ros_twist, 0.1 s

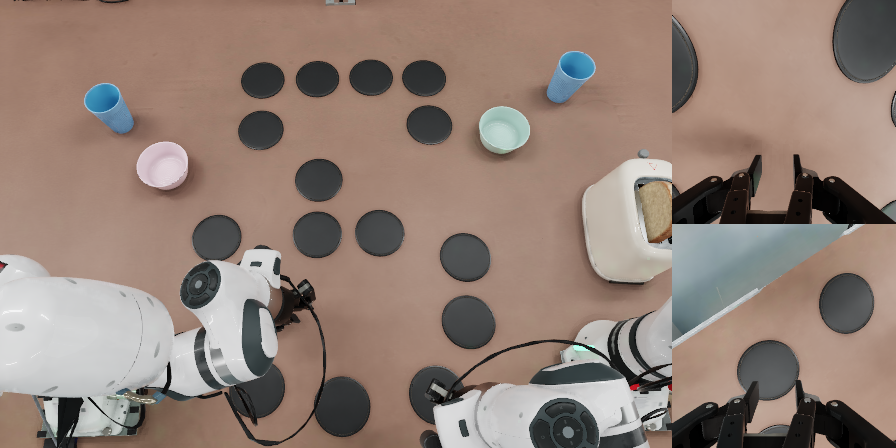R -86 -164 128, 9 17 -98, 52 83 19, 42. L 94 101 50, 7 -33 -94, 59 -74 30, 36. Camera -90 17 1032, 36 1 -93, -1 -100 -2

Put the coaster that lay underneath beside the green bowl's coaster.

right_twist: {linear: {x: -0.023, y: 0.099, z: -0.044}, angular: {x: 0.01, y: -0.03, z: 0.00}}
right_gripper: {position: 0.042}
left_twist: {linear: {x: -0.115, y: -0.023, z: -0.005}, angular: {x: 0.22, y: 0.14, z: 0.25}}
left_gripper: {position: 0.036}
